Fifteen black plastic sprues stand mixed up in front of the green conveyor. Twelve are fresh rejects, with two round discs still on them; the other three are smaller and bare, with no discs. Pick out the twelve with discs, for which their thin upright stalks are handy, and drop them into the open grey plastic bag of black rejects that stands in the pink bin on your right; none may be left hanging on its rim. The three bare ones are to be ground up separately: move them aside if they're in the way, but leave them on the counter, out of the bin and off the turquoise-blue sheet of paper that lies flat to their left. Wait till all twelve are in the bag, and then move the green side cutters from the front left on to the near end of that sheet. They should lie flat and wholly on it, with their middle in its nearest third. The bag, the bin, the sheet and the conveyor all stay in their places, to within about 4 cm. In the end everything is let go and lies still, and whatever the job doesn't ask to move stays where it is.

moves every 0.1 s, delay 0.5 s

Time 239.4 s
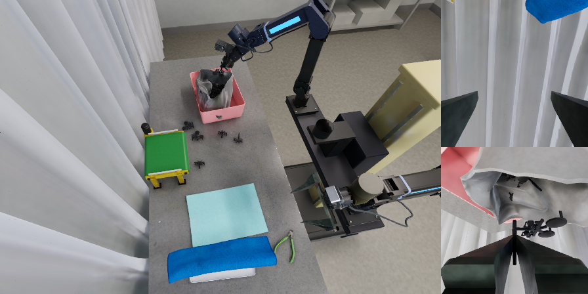C557 R502681484441578522465500406004 L556662300402511483519509402086

R499497499
R499497499
R499497499
R499498500
R499498500
R500498500
hold
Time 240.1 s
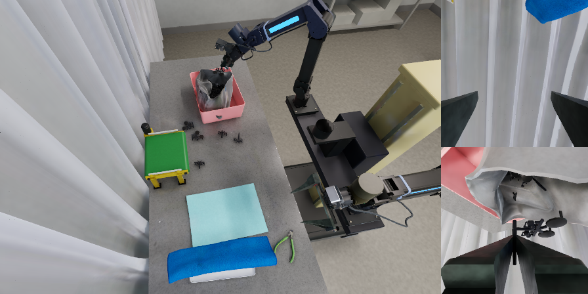C557 R502681486441577522466500406004 L556662300402511483519509402086

hold
hold
hold
R500499500500501500527
R500497500500501500527
R496498491500499500519
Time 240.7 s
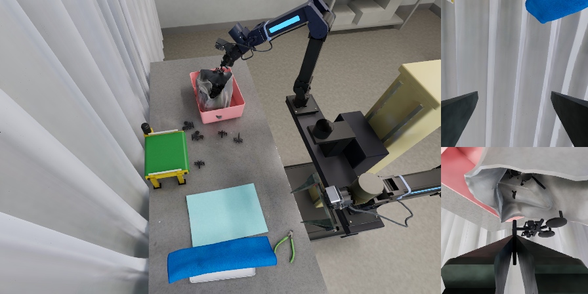C557 R502680486440577521466500406004 L556662300402511483519509402086

R492499482
R488500472500496498500
R486500468500494496500
R486500467500493496500
R487503467500493495500
R487504467500493495500
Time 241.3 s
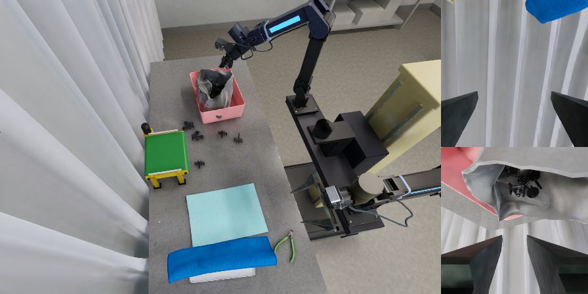C557 R500679482439577520469500405029 L556662300402511483519509402086

R487503467500493495500
R487503467500493495500
R487503467500493495500
R487504466500493495500
R487505466501493495500
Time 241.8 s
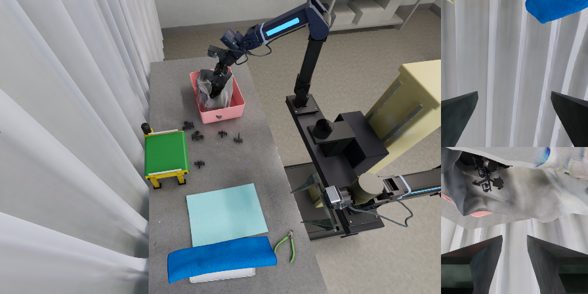C557 R492678466440579512482501402029 L556662300402511483519509402086

R487507467501493494500
R487507468501493494500
R487509468500493495500
R487510468501493495500
R487513467501493495500
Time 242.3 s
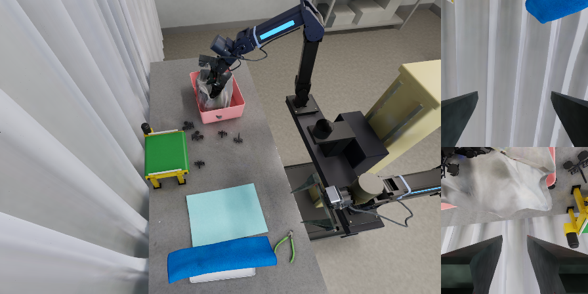C557 R484678449443582504497502400029 L556662300402511483519509402086

R488515468501492495500
R489519470501492494500
R489522471501492494500
R490526472501492495500
R491529473501491495500
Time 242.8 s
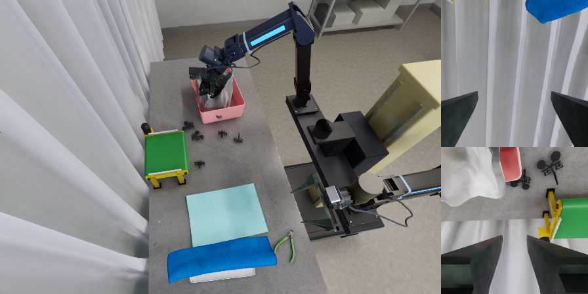C557 R476680433447585496511503401029 L556662300402511483519509402086

R492533477500491495500
R492535480500491496500
R494538484501491496500
R495539486501491496500
R497538490500493497500
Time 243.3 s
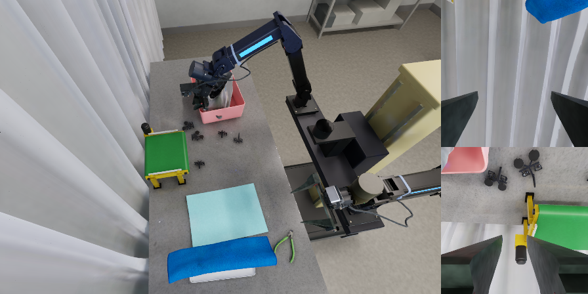C557 R470689419454588491524502403029 L556662300402511483519509402086

R499534493500495497500
R499528495500497498500
R500524496
R500520497
R501517498
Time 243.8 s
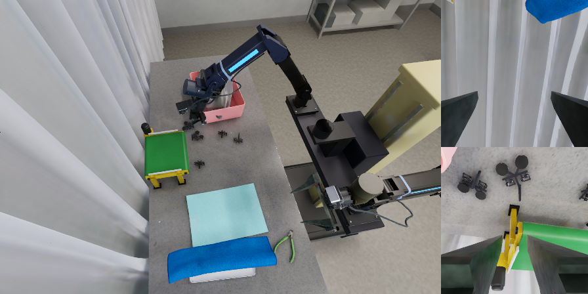C557 R467705412460591485537501407029 L556662300402511483519509402086

R503517498
R504517498
R504516498
R504515499
R504516499
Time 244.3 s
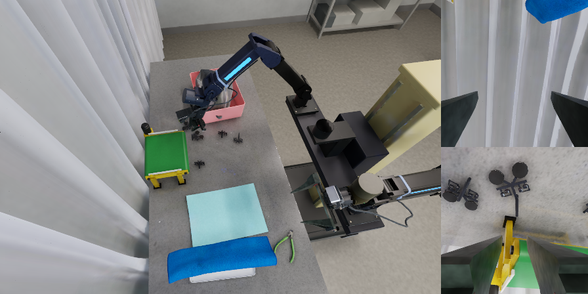C557 R466713411461591484539501408029 L556662300402511483519509402086

R505514499
R505511499
R505508499
R505508500
R505508500
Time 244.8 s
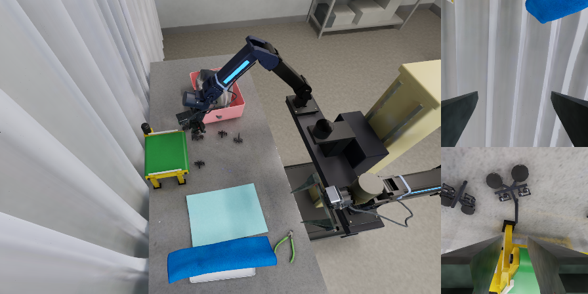C557 R466717410460590484539501408029 L556662300402511483519509402086

R504508499
R504506499
R502503500
R501502500
hold
hold
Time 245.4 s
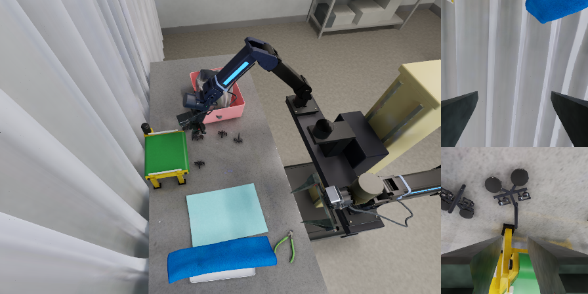C557 R466719410461591484539501408029 L556662300402511483519509402086

hold
hold
R498510499
R495520498500499499500
R493524498
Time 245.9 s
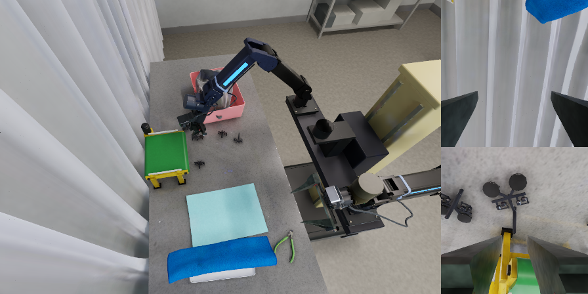C557 R467720410462591484539500408029 L556662300402511483519509402086

R492522497
R493511498500500502470
R495502498500500502470
R496497499500500502484
R497497499
R497498500
R497497500
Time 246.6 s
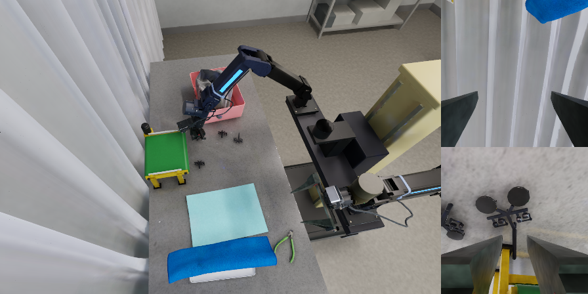C557 R466730410464592484540500408016 L556662300402511483519509402086

R498486500
R499474500
R499456502
R499445504500502501496
R501438508500503500496
R503436511500504500496
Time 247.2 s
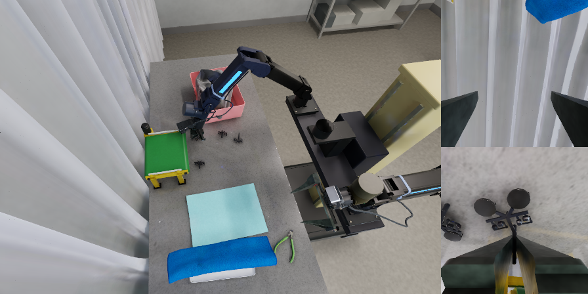C557 R465729409464592484540500408004 L556662300402511483519509402086

R505437516500506500496
R506438519500508500496
R507441526501509501496
R508443531501509501496
R508453538500508501496
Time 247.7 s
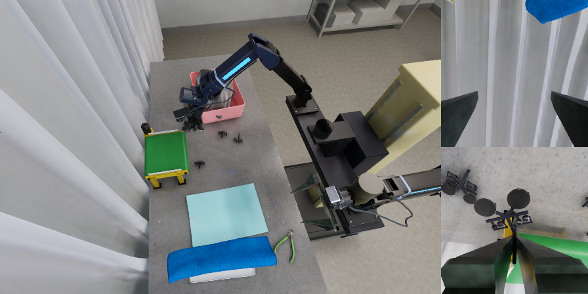C557 R464704411461591484538500408004 L556662300402511483519509402086

R509462543500508500496
R509477542500508500496
R509486539500507501496
R508493536500506502496
R507497537499506502496
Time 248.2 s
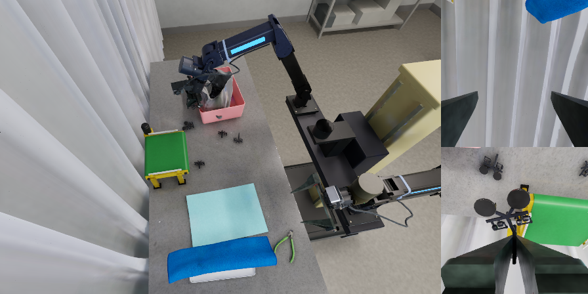C557 R466676422457589488528501404004 L556662300402511483519509402086

R505499537499506503496
R505500536499506503496
R505502536500506503496
R505502536500507503496
R505503536500507503496
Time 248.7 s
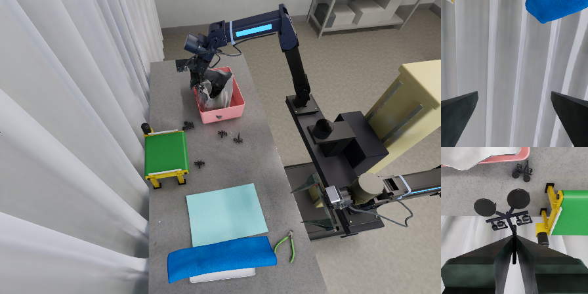C557 R469671442455589494515501401004 L556662300402511483519509402086

R505503536499506504496
R504504536499506504496
R504504536500506503496
R502502521500504502496
R502504518
